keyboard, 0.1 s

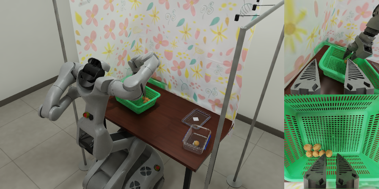R 1 1182 1731, 18 97 16, -68 0 74, 45. L -223 1088 1691, 59 38 71, 81 -30 -50, 119. Camera 1237, 0 56 83, 100 0 0

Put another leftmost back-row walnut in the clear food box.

R> f2 z2 L> x1
